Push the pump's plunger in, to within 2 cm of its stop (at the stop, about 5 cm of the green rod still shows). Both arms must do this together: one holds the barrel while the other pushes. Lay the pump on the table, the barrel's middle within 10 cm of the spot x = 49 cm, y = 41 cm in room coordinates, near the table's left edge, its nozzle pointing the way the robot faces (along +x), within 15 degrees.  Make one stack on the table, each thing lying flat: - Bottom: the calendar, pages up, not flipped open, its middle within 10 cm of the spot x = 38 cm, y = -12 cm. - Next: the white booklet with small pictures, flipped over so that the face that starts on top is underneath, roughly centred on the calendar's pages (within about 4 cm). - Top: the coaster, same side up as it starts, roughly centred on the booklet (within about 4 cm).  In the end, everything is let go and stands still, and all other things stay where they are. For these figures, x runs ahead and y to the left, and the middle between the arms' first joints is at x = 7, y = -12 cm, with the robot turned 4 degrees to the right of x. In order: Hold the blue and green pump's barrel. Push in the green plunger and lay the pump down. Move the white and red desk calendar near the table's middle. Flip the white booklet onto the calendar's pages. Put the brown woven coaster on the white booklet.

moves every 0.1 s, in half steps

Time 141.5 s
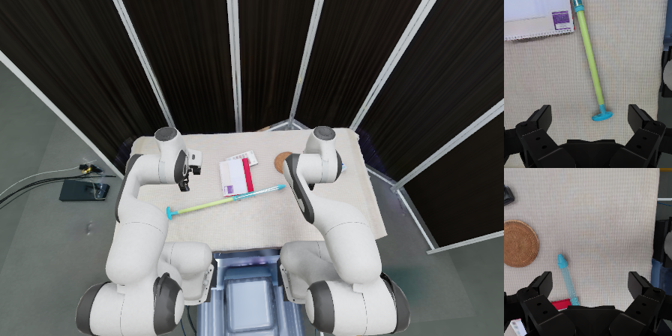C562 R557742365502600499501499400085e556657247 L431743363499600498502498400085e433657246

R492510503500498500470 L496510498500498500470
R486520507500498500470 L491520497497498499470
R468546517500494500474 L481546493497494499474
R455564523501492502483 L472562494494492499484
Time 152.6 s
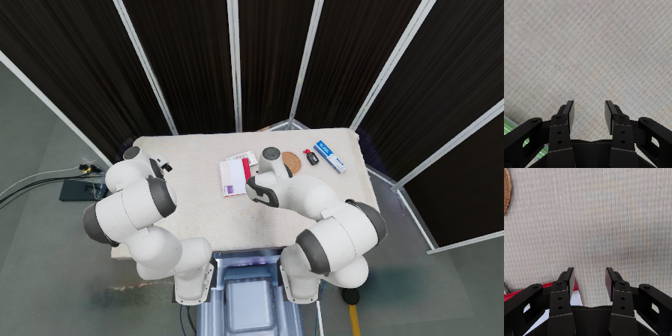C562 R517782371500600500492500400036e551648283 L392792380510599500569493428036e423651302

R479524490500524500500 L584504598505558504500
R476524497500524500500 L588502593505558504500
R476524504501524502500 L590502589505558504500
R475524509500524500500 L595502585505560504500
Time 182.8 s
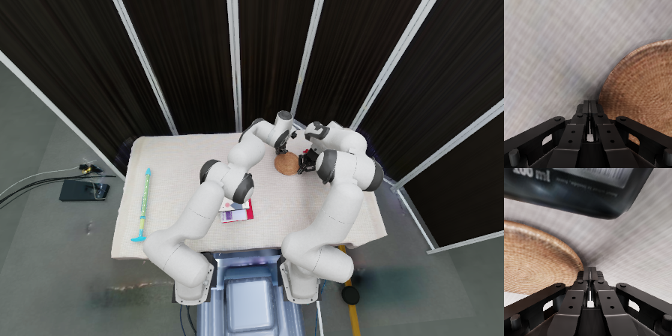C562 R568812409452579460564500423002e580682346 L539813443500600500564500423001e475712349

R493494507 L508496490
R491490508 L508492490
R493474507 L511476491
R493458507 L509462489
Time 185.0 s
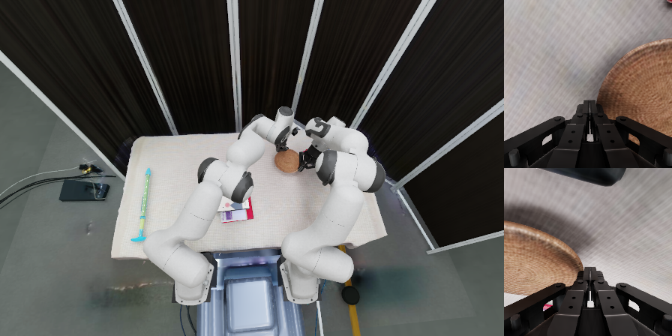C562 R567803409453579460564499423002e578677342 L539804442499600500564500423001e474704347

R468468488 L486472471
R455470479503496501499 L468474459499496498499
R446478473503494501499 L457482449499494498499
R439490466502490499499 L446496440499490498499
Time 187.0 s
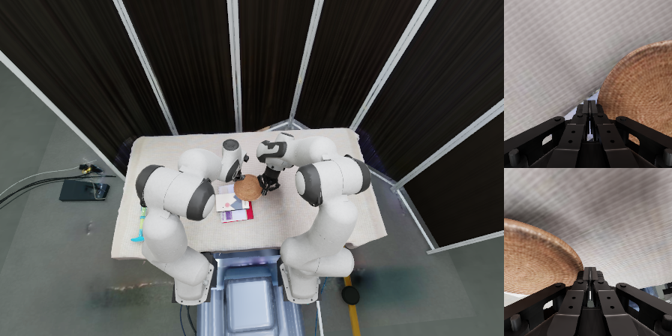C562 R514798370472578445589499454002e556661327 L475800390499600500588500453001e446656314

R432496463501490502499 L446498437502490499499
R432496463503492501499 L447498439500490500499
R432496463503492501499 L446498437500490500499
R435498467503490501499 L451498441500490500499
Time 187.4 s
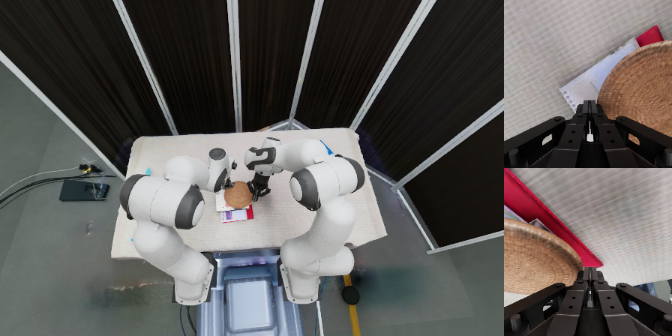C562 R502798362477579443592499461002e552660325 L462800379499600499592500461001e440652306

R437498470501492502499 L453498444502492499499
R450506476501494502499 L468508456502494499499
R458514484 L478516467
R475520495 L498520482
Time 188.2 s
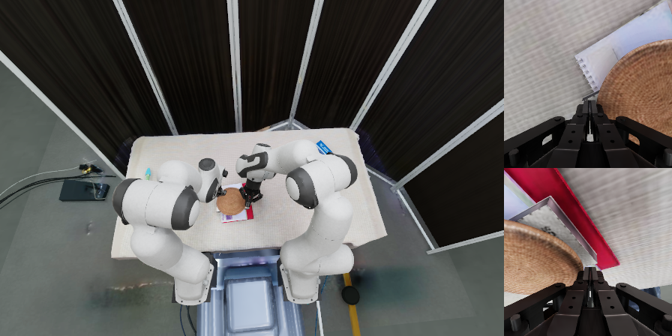C562 R495803357479579442594500465002e549662328 L453804372500600500594500465001e437652305

R502500499 L500500500
R508498497 L494500502
R514498493 L488500503
R514498496 L489500502
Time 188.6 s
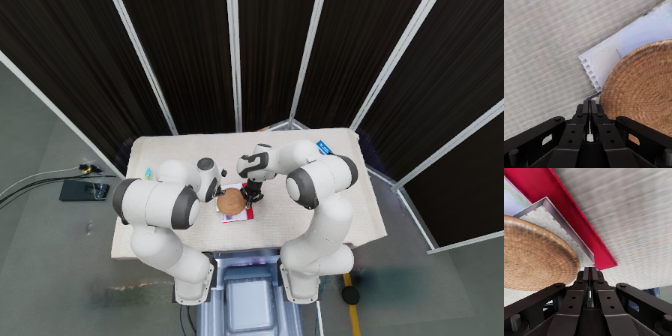C562 R496803357478579442594500465002e550661328 L452804372500600500594500465001e437652305

R508498497
hold
hold
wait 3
R502490496 L498490501
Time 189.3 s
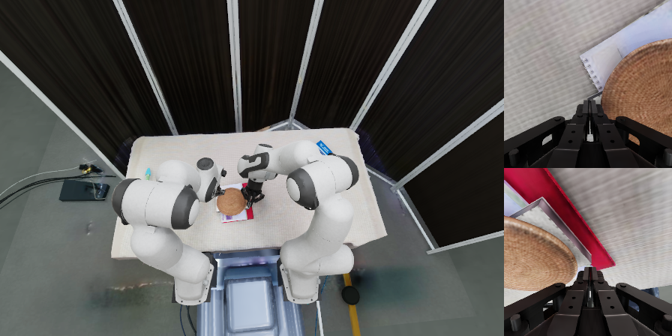C562 R497803356478579442594500465002e550661326 L452804372500600500594500465001e437651304

R505480497 L497480502
R515454497500498500540 L485452503500498500540
R522436497500498500540 L475434502500498500540
R543414500500500500540 L453414498500500500540
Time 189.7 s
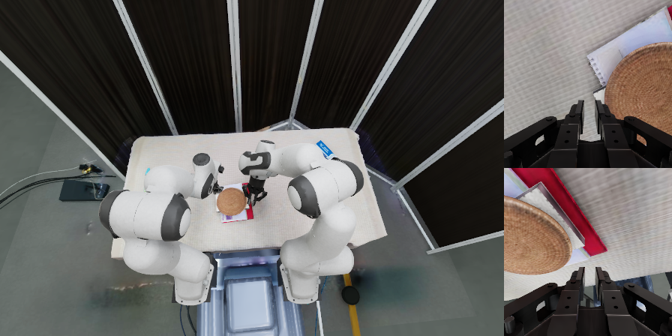C562 R500793356479579442594500466018e550656318 L449794373501600500594500465018e432649294

R557406503500500500540 L441406491498500501540
R568404505498500501540 L428402490499500503540
R569406507498500501540 L428404490499500503540
R558424507500500500540 L441422491500500500540
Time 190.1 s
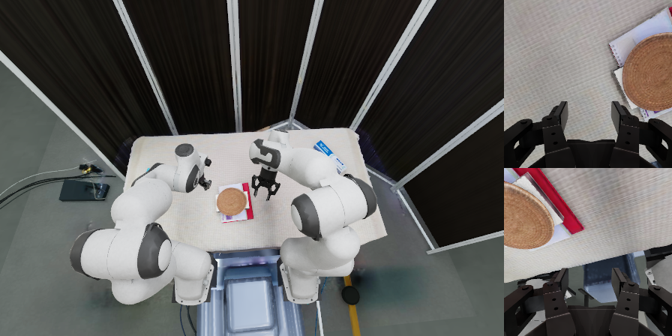C562 R513774357478579442594501465055e550651302 L436775371500600500594500466054e424649273

R550436507499500498535 L450436493500502500536
R531460503499500498526 L468460495501502502526
R523474502499500498517 L478474496499500503517
R513490501500500500508 L491490497498500501509
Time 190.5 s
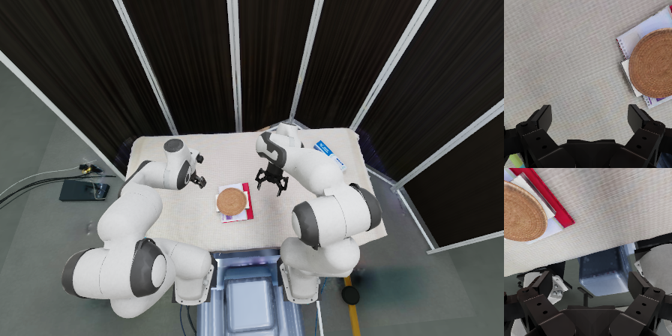C562 R518765358478579442594500465085e550649296 L430767370500600500594500465085e422651264

R506496498 L493496500
R503502501 L496498501
hold
hold
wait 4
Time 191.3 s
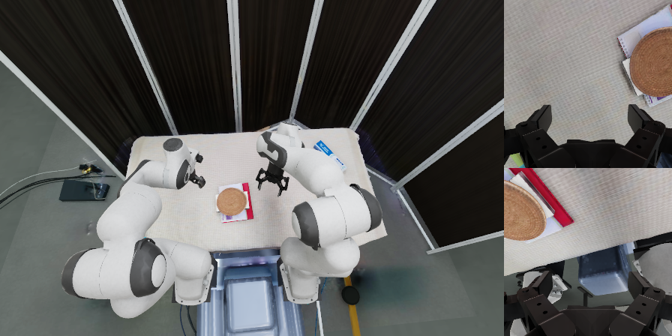C562 R519765358478579442594500465085e550649296 L430767370500600500594500465085e422651264

hold
hold
hold
hold
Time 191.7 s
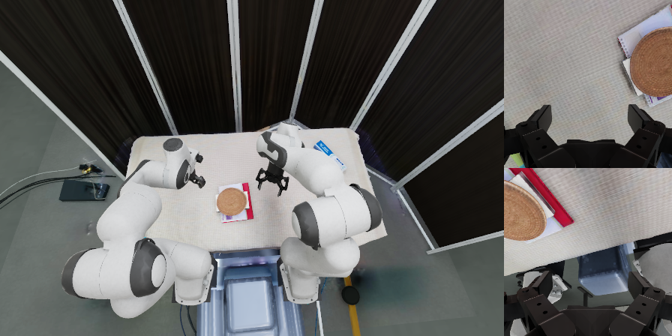C562 R519765358478579442594500465085e550649296 L430767370500600500594500465085e422651264

hold
hold
hold
hold
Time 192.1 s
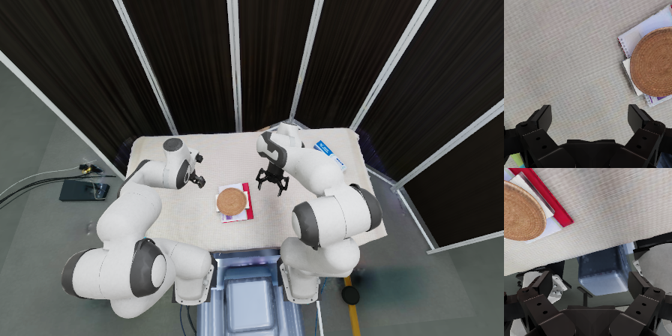C562 R519765358478579442594500465085e550649296 L430767370500600500594500465085e422651264

hold
hold
hold
hold
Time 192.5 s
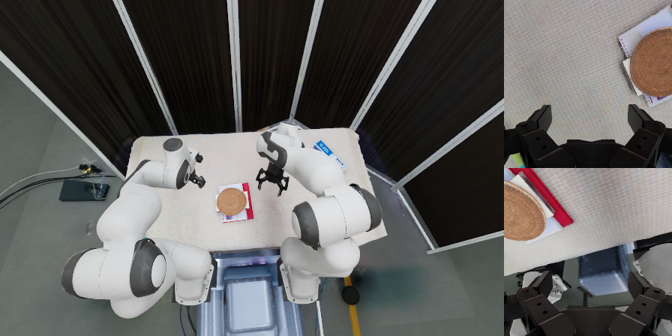C562 R519765358478579442594500465085e550649296 L430767370500600500594500465085e422651264

done
